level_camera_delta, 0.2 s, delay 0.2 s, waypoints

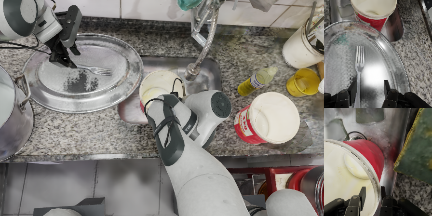R 166 914 223, -22 96 16, 15 20 -97, 30. L -166 800 363, 36 91 -18, -13 -15 -98, 50. Camera 1084, 15 96 25, 99 -16 0

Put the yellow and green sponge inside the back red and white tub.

R553430482498501499499 L500500500499500500499
